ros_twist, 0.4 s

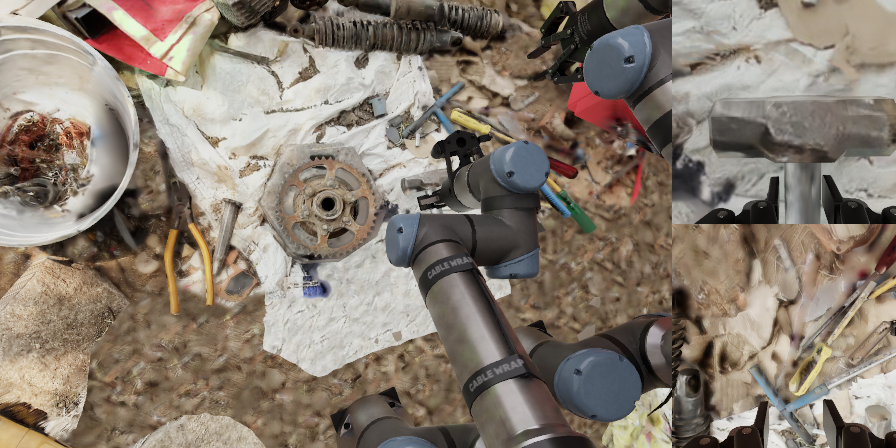R 543 -300 196, 0 14 -99, -99 17 2, 40. L 379 -100 21, -1 0 -100, -10 -100 0, 33. Camera 365 302 899, 5 -22 -98, -34 -92 19

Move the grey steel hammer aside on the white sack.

right_twist: {linear: {x: 0.000, y: 0.000, z: 0.000}, angular: {x: 0.00, y: 0.00, z: 0.00}}
right_gripper: {position: 0.040}
left_twist: {linear: {x: -0.002, y: 0.006, z: 0.082}, angular: {x: 0.00, y: 0.00, z: 0.04}}
left_gripper: {position: 0.000}
